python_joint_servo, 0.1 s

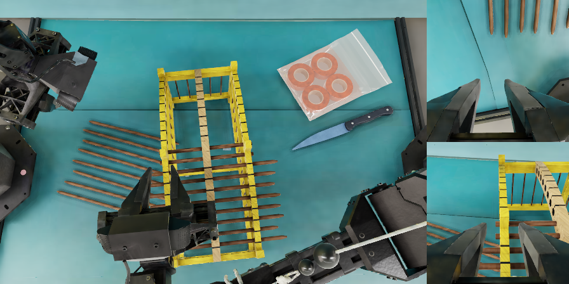R joints 24 54 -51 -70 106 97, -34 84 212, 95 8 -31, 10 -100 2, 27. L joints 33 -26 46 -1 67 50, 115 279 149, 2 -5 -100, -96 28 -3, 20. Camera -135 6 694, 29 1 -96, 0 -100 -1
right.servo_j([0.423, 0.939, -0.897, -1.220, 1.852, 1.686])
right.gripper.move(0.027)
left.servo_j([0.576, -0.448, 0.797, -0.014, 1.165, 0.868])
left.gripper.move(0.020)

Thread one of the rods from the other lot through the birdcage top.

right.servo_j([0.423, 0.933, -0.903, -1.220, 1.857, 1.682])
right.gripper.move(0.028)
left.servo_j([0.559, -0.265, 0.893, 0.009, 0.902, 0.831])
left.gripper.move(0.019)
